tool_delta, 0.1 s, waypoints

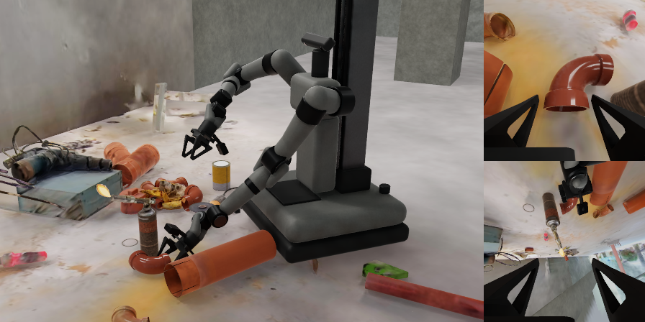R -183 610 1727, -55 71 -43, 41 -22 -89, 89. L -258 938 1562, -72 54 -43, -55 -7 83, 89. Camera 974, 0 34 94, 100 0 0

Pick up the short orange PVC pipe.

R500500500499499499501 L524503488501500499500
